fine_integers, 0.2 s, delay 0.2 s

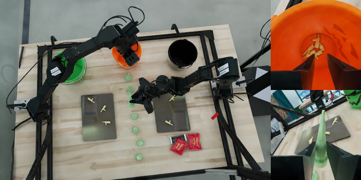R 5 0 102, -17 95 -26, 89 3 -46, 17. L 258 -5 90, 12 -22 -97, -88 -48 0, 20. Camera -194 -6 1035, 25 -2 -97, -11 -99 -1
466,20,10161,-15295,-11007,-6235,1703,25818,-502,8978,25749,-15216,3354,1978

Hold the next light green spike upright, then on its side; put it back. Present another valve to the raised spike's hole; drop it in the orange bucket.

496,28,10168,-17375,-6010,-2114,0,25678,-289,10801,25547,-15088,3723,2120
